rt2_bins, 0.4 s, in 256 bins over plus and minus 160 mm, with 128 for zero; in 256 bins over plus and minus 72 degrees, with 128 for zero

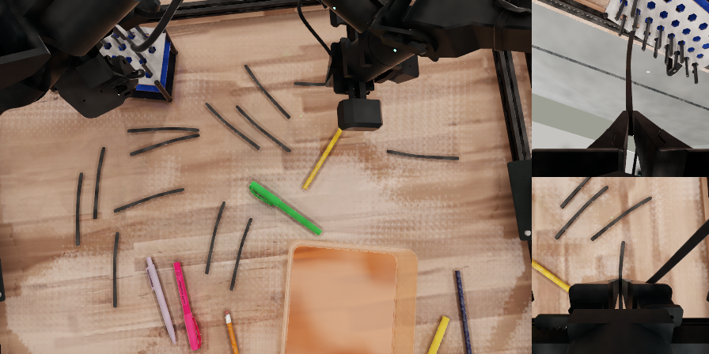R 220 -135 41, 2 35 -94, 100 -6 0, 3. L 264 165 256, 65 1 -76, -27 94 -21, 3. Camera 5 -8 699, 11 -1 -99, -11 -99 0

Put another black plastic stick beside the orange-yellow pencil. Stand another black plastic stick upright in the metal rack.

0 128 128 128 128 128 128 255 127 131 97 133 130 126 255
